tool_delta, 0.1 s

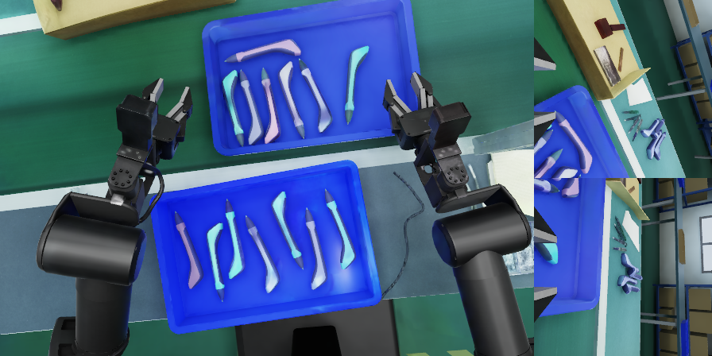R 181 733 200, -25 35 90, 97 4 25, 42. L -233 645 174, 15 52 84, 94 20 -28, 41. Camera 861, -10 99 4, 99 10 0

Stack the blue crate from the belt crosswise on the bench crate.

R518512517498495500499 L494521496492488514499
